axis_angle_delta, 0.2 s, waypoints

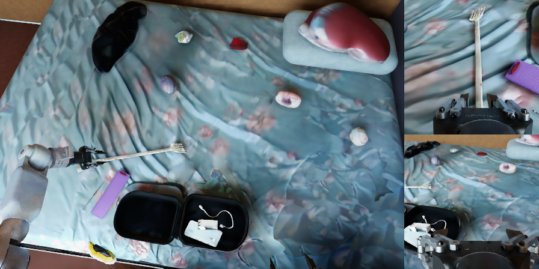R 292 -316 246, 77 24 -59, 28 -96 -3, 103. L 595 395 50, 41 -49 -77, -91 -31 -28, 33. Camera 141 -80 1251, 46 7 -89, 15 -99 0

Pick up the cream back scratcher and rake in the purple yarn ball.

left position: 0.6 -0.6 -2.6; rotation: -0.04 0.13 0.99 0.6; gripper: 3.0
